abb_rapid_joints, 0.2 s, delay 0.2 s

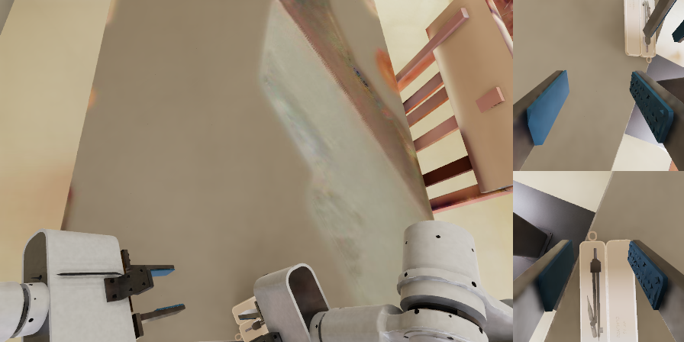R joints -30 89 22 -70 75 77 -53, 351 12 62, -13 46 -88, 93 36 6, 46. L joints -127 -83 136 -106 -50 97 1, 425 139 123, 3 -49 -87, -91 -37 18, 52. Camera 444 18 580, 36 -4 -93, -4 -100 3
T_ROB_R: MoveAbsJ [-30.3,88.7,22.5,-70.0,74.6,76.8,-52.9], vmax, fine, tool0;
T_ROB_R: g_MoveTo 46.1;
T_ROB_L: MoveAbsJ [-127.2,-83.0,135.9,-106.0,-50.0,97.0,1.3], vmax, fine, tool0;
T_ROB_L: g_MoveTo 51.9;

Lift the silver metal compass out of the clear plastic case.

T_ROB_R: MoveAbsJ [-30.7,90.7,23.4,-65.4,76.7,78.3,-55.2], vmax, fine, tool0;
T_ROB_R: g_MoveTo 46.2;
T_ROB_L: MoveAbsJ [-127.2,-83.0,136.0,-106.0,-50.0,97.0,1.2], vmax, fine, tool0;
T_ROB_L: g_MoveTo 52.2;
